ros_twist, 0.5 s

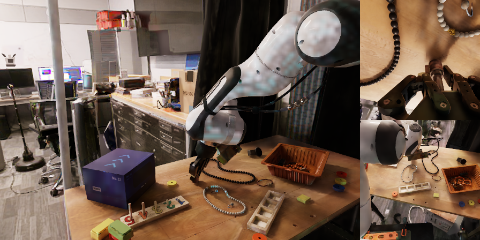R 698 -134 24, 33 8 -94, -23 97 0, 25. Camera 128 478 466, 70 -67 -25, -69 -72 -3

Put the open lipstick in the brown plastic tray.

twist: {linear: {x: -0.026, y: -0.038, z: 0.146}, angular: {x: -0.08, y: 0.08, z: 0.09}}
gripper: {position: 0.000}
